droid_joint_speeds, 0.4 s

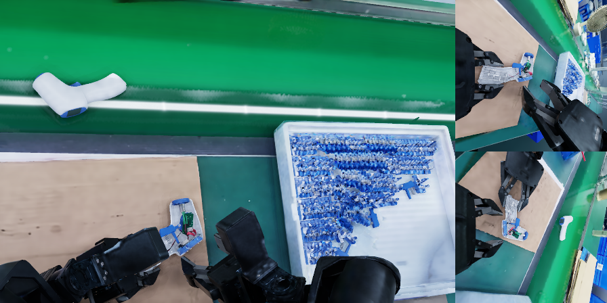R joints 17 -14 27 -144 -37 87 -34, 257 -41 67, 48 27 -83, 50 -87 0, 59. L joints 13 41 -36 -130 3 44 -30, 259 48 22, 24 -67 -70, -94 -34 1, 42. Camera 163 196 856, 30 -33 -89, -10 -94 32

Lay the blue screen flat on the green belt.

[-0.24, -0.15, 0.18, 0.37, -0.16, -0.33, -0.06, 0.46, 0.00, 0.00, 0.00, 0.00, 0.00, 0.00, 0.00, 1.00]
